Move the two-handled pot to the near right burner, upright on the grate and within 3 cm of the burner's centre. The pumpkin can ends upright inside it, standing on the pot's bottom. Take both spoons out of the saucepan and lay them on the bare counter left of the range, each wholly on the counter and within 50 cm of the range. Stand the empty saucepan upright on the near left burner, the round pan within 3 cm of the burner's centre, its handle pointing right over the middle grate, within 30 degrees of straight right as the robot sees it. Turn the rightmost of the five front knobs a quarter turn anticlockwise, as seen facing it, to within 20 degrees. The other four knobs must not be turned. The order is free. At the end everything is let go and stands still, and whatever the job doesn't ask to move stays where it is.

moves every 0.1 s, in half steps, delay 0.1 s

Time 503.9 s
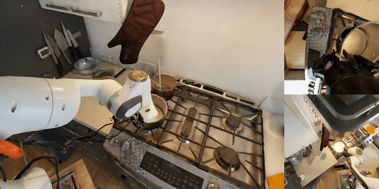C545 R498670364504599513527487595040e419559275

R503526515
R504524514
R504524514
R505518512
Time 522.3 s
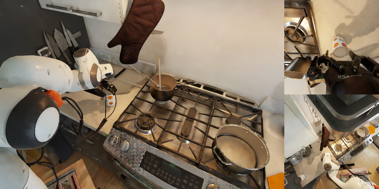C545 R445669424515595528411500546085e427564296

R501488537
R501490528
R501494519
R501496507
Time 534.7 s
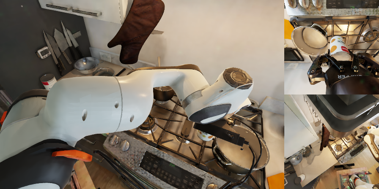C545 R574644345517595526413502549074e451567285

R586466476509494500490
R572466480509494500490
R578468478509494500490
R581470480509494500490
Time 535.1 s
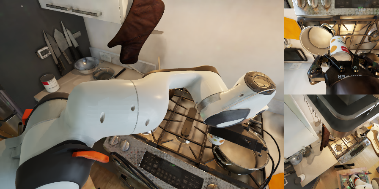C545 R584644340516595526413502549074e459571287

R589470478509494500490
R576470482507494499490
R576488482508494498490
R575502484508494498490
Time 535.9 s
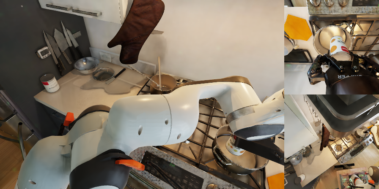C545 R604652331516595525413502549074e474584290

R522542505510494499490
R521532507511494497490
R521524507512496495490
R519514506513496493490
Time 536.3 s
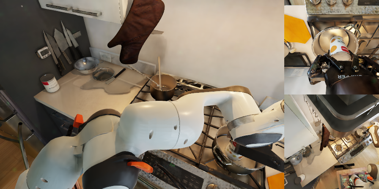C545 R606663331513596524412500548074e478589291

R515506506513496493490
R513500505513496493490
R509494505513496493490
R506490506513496493490
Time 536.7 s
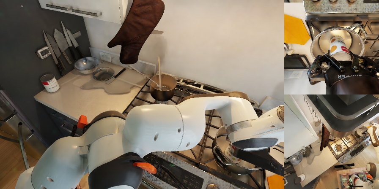C545 R607668331514596524412501547074e480591291

R504488505515496494490
R503490504514498496490
R501494503512498495490
R501498503512498495490
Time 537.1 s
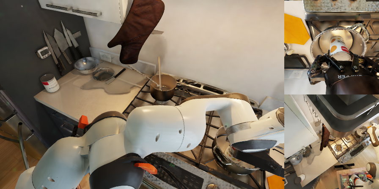C545 R608668331515596525412501548074e480591291

R500502504511496497490
R498502504511496497490
R496502503511496497490
R496502503511498497490
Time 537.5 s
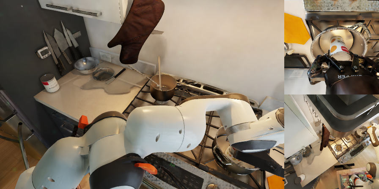C545 R608668331515595526412501547074e480591291

R496502503510498499490
R496502503510498499490
R496502503510498499490
R495502502508498498490
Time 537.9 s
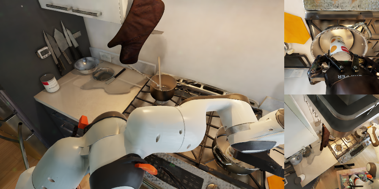C545 R608669331516595527412501547074e480591291

R495500502507498499490
R491500500504498500490
R491500500
R490500501
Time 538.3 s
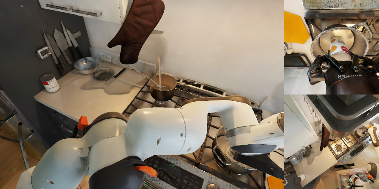C545 R608669331516594530412501547074e480590290

R490498501
R493498501
R496498498500500500514
R498498499500500500514
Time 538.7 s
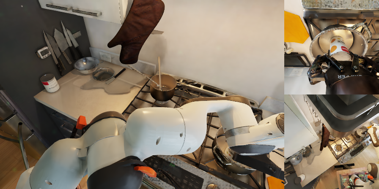C545 R608669332516594530411500546074e480590290

R498498499500500500514
R501496498500500500509
R505492498
R505490498
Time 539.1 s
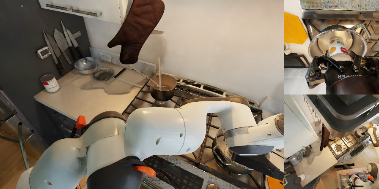C545 R607670332515594530411500546088e479589290

R505492498
R505494498
R505498498
R505500498
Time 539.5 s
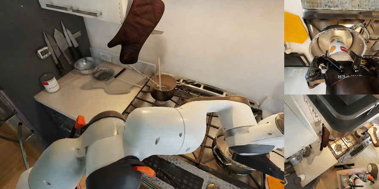C545 R607669332516594530411500546088e479589290

R505502498
R504484497
R503466495
R499428490
R492398486
R486406458
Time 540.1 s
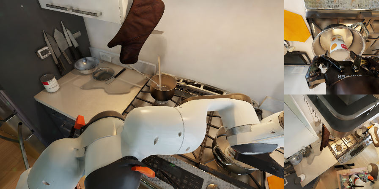C545 R608661331517594531411501546088e478588288

R480428432
R480458416
R478490406497500505494
R475512403497500505494
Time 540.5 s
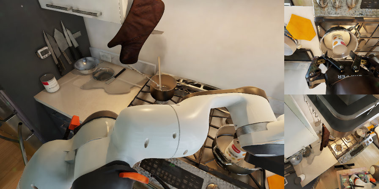C545 R608651319518593531412502547085e476584284

R473522403497498505495
R474526406500498504485
R475526411500498504485
R477528412501500503486
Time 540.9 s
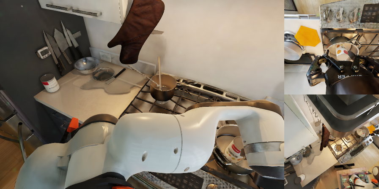C545 R607654305517594530411501546070e475582280

R481520442
R482526445502500501481
R486532442502500501481
R489542433503500499481
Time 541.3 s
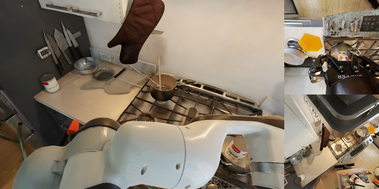C545 R605658293516594531411500546053e475581276

R492556427501500498486
R492566430
R493570437
R497556460
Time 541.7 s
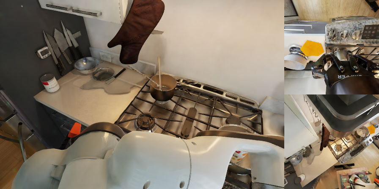C545 R603667282515594531411499546044e475581274

R500554470
R501552478
R502552480
R503548481
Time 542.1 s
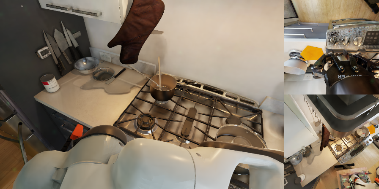C545 R602672278515594531411499546044e476582273

R504542484
R504534488
R505530491
R506526494
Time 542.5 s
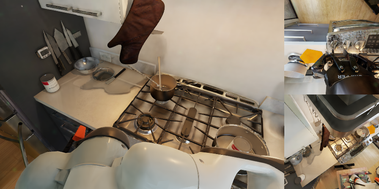C545 R602677276515594531411499546044e477583272

R506526494
R506526494
R506528494
R506522497
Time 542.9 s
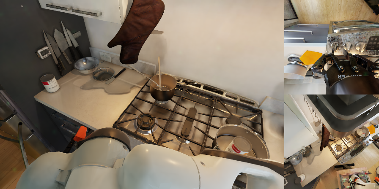C545 R602680275515594531411499546044e477583272

R507518499
R508512502
R508510502
R506508501
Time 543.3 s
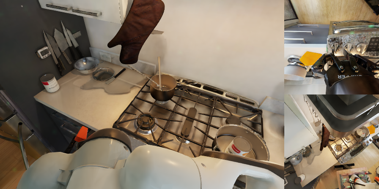C545 R602681274516594531411500546044e478584272

R504506500
hold
hold
hold
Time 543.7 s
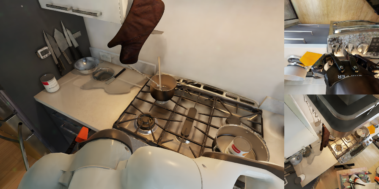C545 R602682274516594531411500546044e478584272

hold
R503504504
R503508506
R507514508
R506514506
R506516506
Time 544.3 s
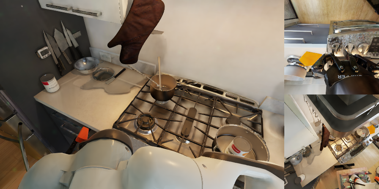C545 R603683275516594531411500546044e479585272

R508516507
R509514505
R508514507
R509516505
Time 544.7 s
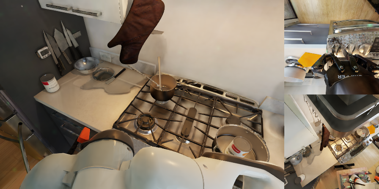C545 R603685276516594531411500546044e479586272

R509514505
R509516505
R510516507
R511514506
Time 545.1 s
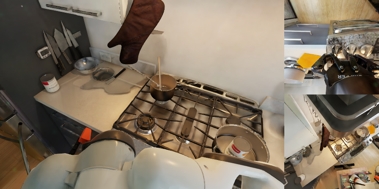C545 R603688277516594531411500546044e480586272

R511514506
R509512505
R509508505
R510504503
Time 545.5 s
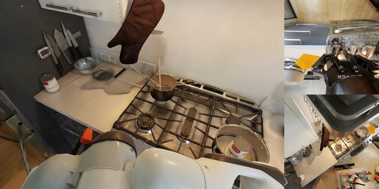C545 R603690277516594531411500547044e481587273

R508502502
R508500502
R508500502500500500460
R508500502500500500460
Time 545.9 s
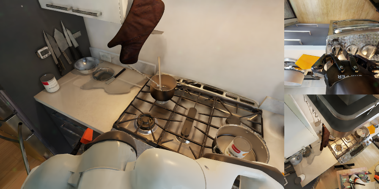C545 R604690278516594531411500547036e481587273

R508500502500500500460
R506500501500500500469
R502500501500500500479
R498502504501500503485
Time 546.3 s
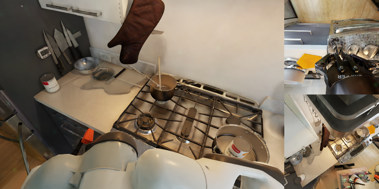C545 R605690277517594531412501547016e481588273

R498502504501500503485
R498502504501500503485
R498502504
R498502504
R498502504
R498502504
R498502504
R498502504
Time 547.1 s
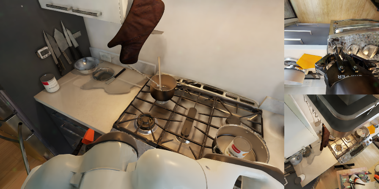C545 R605690277517594531411500546015e482588273

R498502504
R498502504
R498502504
R498502504
R498502504
R498502504
R498502504497486496490
R498502504496474491490
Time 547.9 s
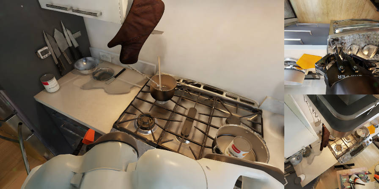C545 R605690277516594531410501544015e482588273

R498502504491450484490
R498502504487430477490
R498502504484412471490
R496504503482400465490
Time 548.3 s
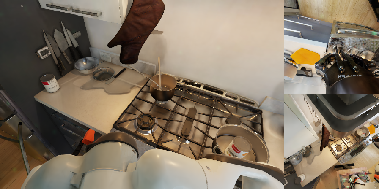C545 R605690277516594532402513512015e482588272

R497504501481394464490
R497504501480392462490
R497504501480390462490
R498504499478390461490
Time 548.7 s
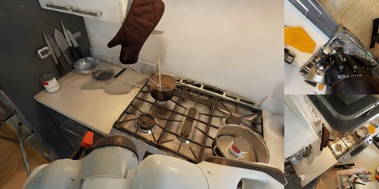C545 R605689278515593532413528459015e482588269

R498504499480398462490
R498504499482404465490
R499504497485424469490
R501504498488440475490
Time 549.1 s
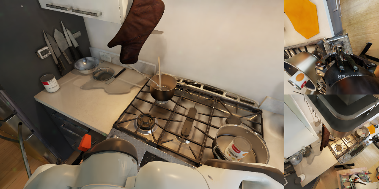C545 R604689278514594532445534424015e482588264

R501504498492462482490
R501504498496478486490
R501504498497488489490e493498471
R501504498496492491490
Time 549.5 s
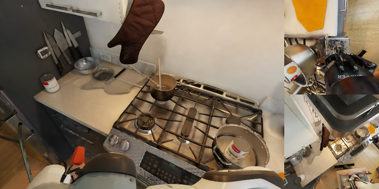C545 R604689278514593533455535418015e481589258

R501504498496494491490
R502504496496496491490
R502504496497496494490
R502504496497496494490
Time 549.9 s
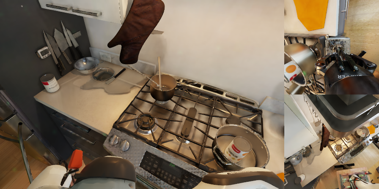C545 R604689278514593533456536418015e481589257

R502504496497498494490
R502504496497498494523
R502504496497498494523
R502504496497498494523
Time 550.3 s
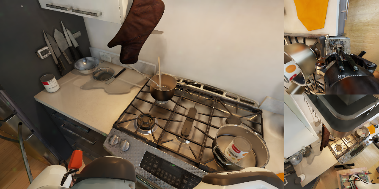C545 R605689279515593533457536418028e481589257

R498504495496498495514
R496504491496498495505
R495504488
R491500491
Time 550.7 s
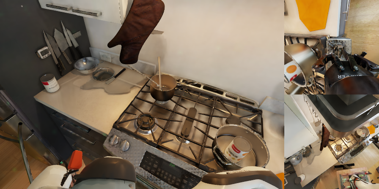C545 R606690278516593533457537417038e481589257

R491498491
R489498494
R489498494
R489498494
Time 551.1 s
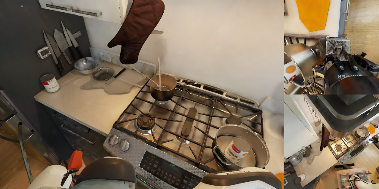C545 R606690278517593533458537417038e481589256

R489498494
R485478490
R484460484
R470418479e457458483
R457378479e437438482
R432362508
R406362540494500506500
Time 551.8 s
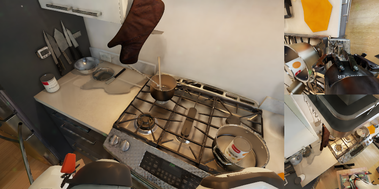C545 R604677278519592534460539417038e475583255

R397392565493500508500
R398418574493502508500
R403436570496504507500
R421454546496504507500e433450523
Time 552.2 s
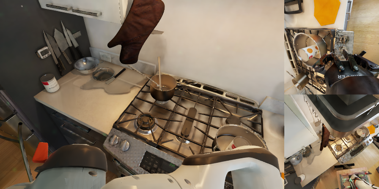C545 R595666289518593533461537416038e468576258

R427456542497506505500e437456520
R431456544497506505500
R430454549495506504500
R441460538494506503500
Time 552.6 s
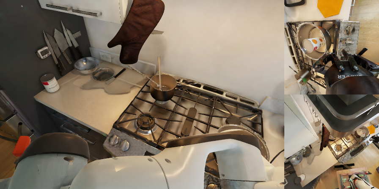C545 R587662298516593534460537416038e461571261

R439458546494506503500
R438458551495506504500
R435458560495506504500
R444462549496506503500
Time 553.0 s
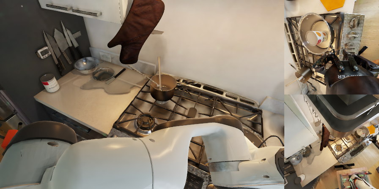C545 R581658307515594532460535415038e456568265

R443464555495506504500
R441464559494506506500
R439464567496506507500
R445468555496506507500
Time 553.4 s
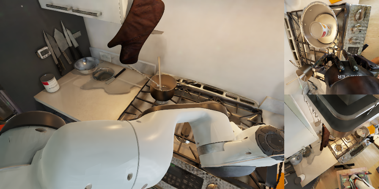C545 R574655319514594531460534415038e452566269

R444470556494506506500
R443470560493506508500
R440472568493506510500
R449474552493504508500
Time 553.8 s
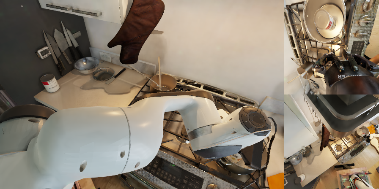C545 R568654331511595530458532415038e450565272

R449476552492504507500
R451478553489504508500
R447480560488504509500
R457478550489504508500
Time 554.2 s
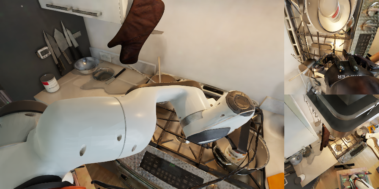C545 R561654341508595529458529414038e449565275

R460476553489504508500
R461474556489504508500
R460472565491504509500
R469474556492504507500
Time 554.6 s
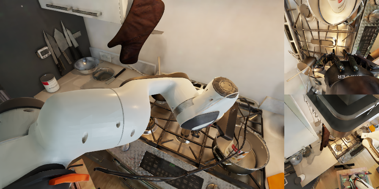C545 R555653351505597525457525413038e449565277

R470476559493504508500
R470478563493504510500
R468480571492502511500
R475480559493502510500
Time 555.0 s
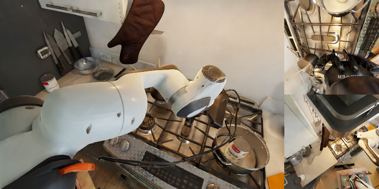C545 R549652362502597523456521413038e451566278

R475480564493502510500
R475480566493504510500
R471480575493504510500
R478480561493504508500
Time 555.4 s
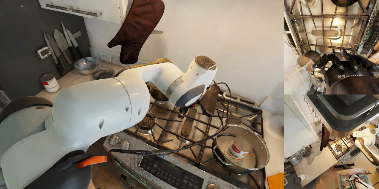C545 R544652373498598521456518412038e455568280

R476480562493504508500
R476480565493504510500
R472478573493504510500
R478480561493504508500
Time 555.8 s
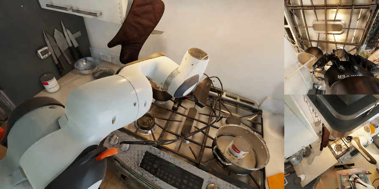C545 R538652384495598519456515412038e459571284

R479482564491504509500
R479482564491504509500
R476482573491504509500
R484484559492504507500
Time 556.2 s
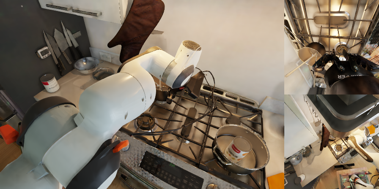C545 R532651395491598517456512411038e464575288

R485490562492504507500
R486494563491506504500
R483498573491506504500
R488498560491504504500
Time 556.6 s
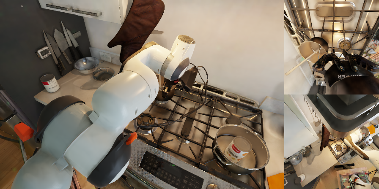C545 R528652404488598516455509411038e467580294

R492500557492504502500
R498502549492506502500
R501502544493506501500
R502502538493506501500
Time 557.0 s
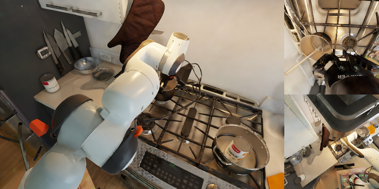C545 R524654414486598515456508411038e470585300

R504500530494506499500
R506496519494506499500
R508494514494504499500
R509494509492504498500
